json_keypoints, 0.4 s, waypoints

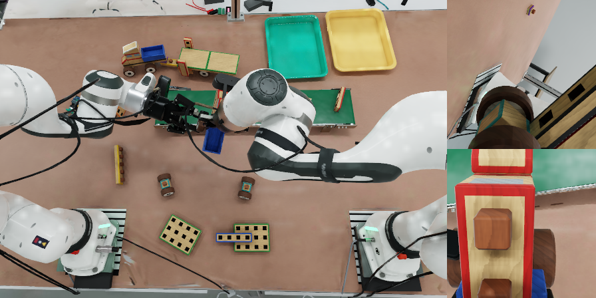R 284 57 296, 19 32 -93, -11 -93 -34, 53. L 316 113 258, -29 -93 -25, 41 -35 84, 52. Camera -22 4 1024, 31 4 -95, 1 -100 -4
{"right": {"points": [261.8, 19.7, 407.2, 288.2, 91.4, 307.8, 280.4, 23.6, 283.3]}, "left": {"points": [350.3, 224.2, 287.5, 330.4, 100.5, 288.0, 301.0, 125.8, 227.7]}}

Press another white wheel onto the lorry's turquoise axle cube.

{"right": {"points": [262.9, 21.8, 409.8, 287.3, 75.4, 304.1, 283.9, 45.4, 293.0]}, "left": {"points": [352.1, 221.7, 286.4, 323.5, 105.2, 270.4, 310.3, 116.5, 243.5]}}
